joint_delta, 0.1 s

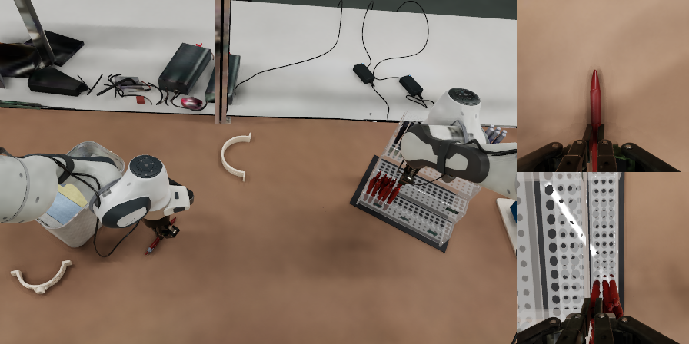R joints -5 20 3 -111 -2 132 121, 622 -541 162, 1 -1 -100, -85 52 -1, 9. L joints -14 39 -23 -110 26 142 -21, 508 168 16, 0 1 -100, -53 -85 -1, 8. Camera -10 -6 1097, 57 -9 -82, -3 -100 9

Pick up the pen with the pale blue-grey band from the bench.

R500500500503501496499535 L516457477493473466511492
